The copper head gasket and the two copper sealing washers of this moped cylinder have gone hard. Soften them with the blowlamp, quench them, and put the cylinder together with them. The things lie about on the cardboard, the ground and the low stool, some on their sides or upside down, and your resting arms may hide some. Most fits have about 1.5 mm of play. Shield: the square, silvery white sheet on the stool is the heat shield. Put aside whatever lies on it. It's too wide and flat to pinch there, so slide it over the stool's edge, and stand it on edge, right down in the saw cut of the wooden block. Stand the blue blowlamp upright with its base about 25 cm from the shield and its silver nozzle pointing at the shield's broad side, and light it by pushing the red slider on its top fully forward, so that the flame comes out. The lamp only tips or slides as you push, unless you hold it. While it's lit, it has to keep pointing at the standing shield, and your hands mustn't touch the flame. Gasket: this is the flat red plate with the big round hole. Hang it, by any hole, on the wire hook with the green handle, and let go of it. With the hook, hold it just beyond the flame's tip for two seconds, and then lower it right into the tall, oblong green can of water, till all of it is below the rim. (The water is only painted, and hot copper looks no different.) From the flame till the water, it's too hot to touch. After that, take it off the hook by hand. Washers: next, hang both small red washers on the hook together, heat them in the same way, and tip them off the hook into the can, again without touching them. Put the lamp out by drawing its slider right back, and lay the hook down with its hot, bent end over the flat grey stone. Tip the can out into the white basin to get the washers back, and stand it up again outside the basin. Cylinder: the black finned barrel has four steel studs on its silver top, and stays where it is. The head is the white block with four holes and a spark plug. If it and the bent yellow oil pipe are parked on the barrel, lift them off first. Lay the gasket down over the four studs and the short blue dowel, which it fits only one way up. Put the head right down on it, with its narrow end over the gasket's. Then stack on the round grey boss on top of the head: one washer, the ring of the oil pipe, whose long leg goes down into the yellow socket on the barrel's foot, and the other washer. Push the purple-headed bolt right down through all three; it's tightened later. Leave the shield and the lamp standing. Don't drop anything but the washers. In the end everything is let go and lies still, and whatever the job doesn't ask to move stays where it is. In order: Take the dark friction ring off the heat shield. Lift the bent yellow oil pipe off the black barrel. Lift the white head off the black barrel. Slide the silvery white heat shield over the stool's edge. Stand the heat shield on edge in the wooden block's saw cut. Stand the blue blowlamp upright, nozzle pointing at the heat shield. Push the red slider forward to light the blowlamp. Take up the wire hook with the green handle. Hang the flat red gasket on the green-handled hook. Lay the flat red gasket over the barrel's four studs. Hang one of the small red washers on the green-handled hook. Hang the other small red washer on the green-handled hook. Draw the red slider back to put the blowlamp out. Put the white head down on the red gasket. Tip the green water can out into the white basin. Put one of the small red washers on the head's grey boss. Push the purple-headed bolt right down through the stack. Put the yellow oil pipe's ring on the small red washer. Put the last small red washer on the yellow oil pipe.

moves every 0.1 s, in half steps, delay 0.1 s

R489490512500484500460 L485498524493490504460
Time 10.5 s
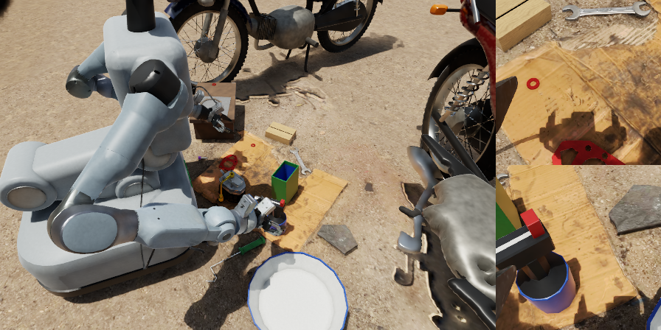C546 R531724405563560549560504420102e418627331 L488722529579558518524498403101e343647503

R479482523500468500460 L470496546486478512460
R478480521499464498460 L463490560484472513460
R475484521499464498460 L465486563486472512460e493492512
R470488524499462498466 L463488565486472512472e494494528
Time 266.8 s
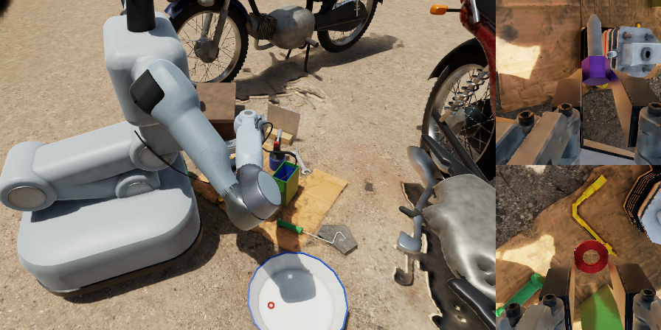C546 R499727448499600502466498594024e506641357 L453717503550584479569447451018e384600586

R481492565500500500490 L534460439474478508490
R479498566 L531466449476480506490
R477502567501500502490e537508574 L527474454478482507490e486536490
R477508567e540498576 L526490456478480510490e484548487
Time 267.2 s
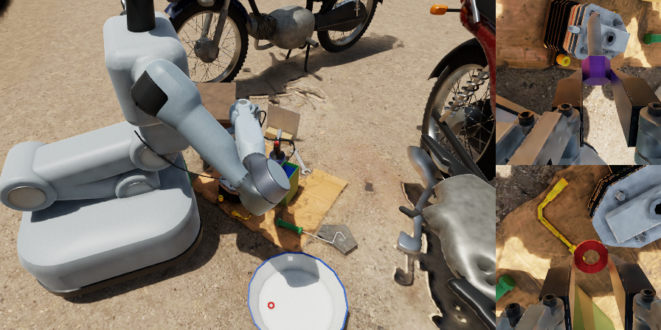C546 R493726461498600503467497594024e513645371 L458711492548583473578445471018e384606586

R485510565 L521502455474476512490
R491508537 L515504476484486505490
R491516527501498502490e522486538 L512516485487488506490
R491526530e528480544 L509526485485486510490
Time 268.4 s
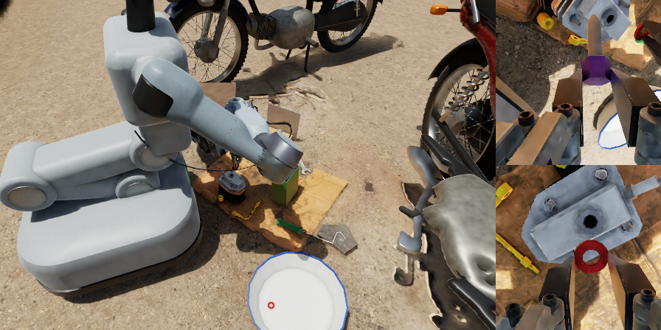C546 R489735476498600504465496594024e523640391 L463719483544581461589455505018e381621581

R499516503e520474523 L501512494495494503490
R507514500 L502512496495494503490
R504510499 L502506496
R503504501
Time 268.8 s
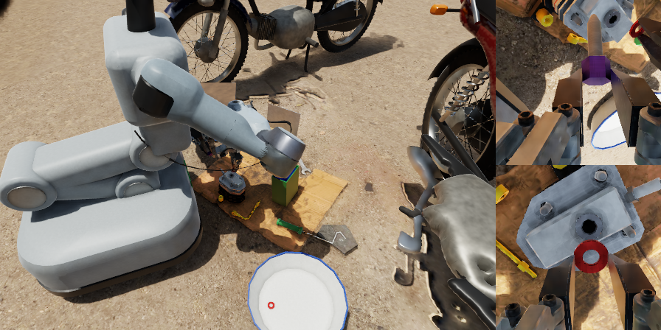C546 R488738476497600503465496594024e525638393 L463721483544581461589456510018e379623579

Re508490509
Re507490507
R504500499
hold
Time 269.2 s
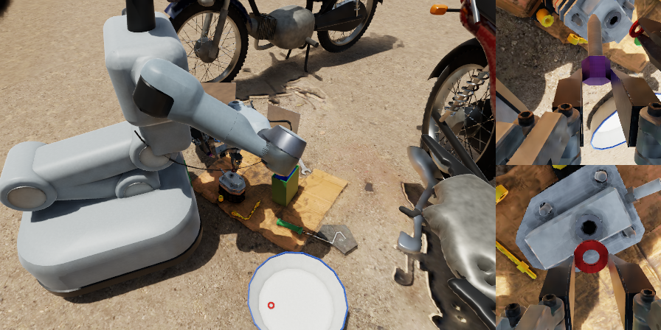C546 R488738476497600503465496594024e526638394 L463721483544581460589456510018e379623579

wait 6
R496504501
R492508498
R492508498
R489510498e506490513
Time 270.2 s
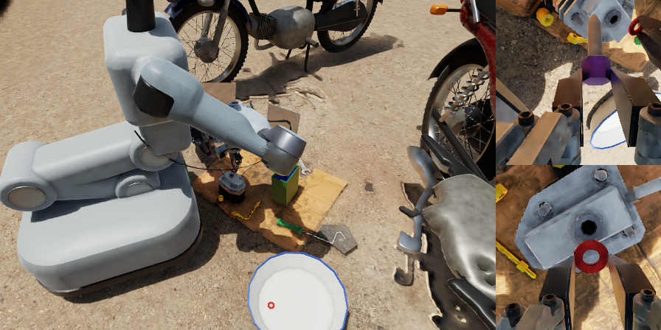C546 R488739476498600503465496594024e526637395 L463721482544581460589456510018e379623579

R489512498499500503490e507488514
R495508496
R495508496
R491508497
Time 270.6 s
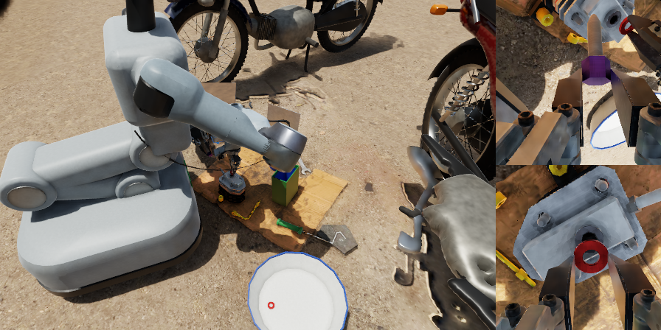C546 R486741476497600503465496594024e526636396 L463721482544581460589456510018e379623579

R491508497
R492512498e503496512
R494514499e504496514
R501510497
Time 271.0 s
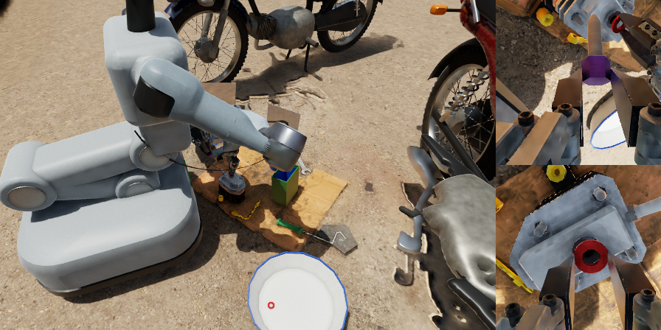C546 R485743476496600503465496594024e527637397 L463721482544581460589456510018e379623579

R502508499
R500508500
R499506498
R496504498
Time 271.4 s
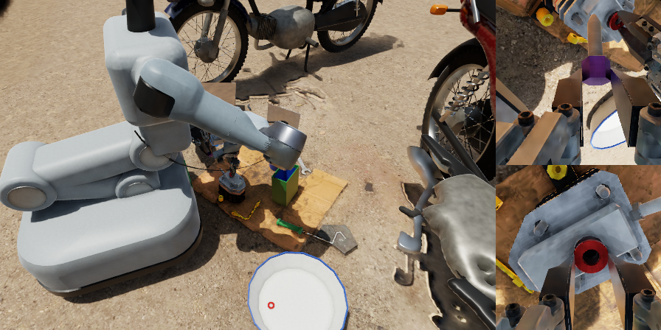C546 R485744476497600503466496594024e527636398 L463721482544581460589457510018e379623579

hold
hold
hold
hold
